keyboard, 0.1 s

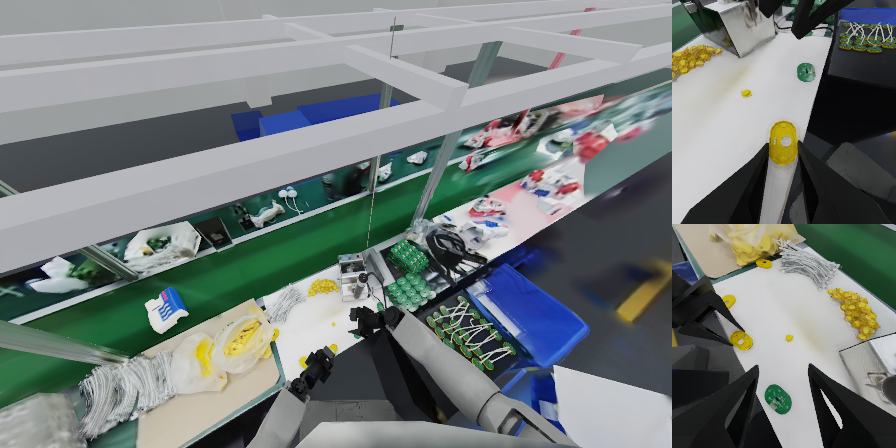R 61 939 261, -72 68 10, 12 -1 99, 58. L -29 1014 168, 50 59 63, 75 7 -66, 34. Base. Camera 1028, 0 76 65, 100 0 0

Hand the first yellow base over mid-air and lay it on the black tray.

R> a2 s2 q1 x1 L> d3 r6 w2 x5
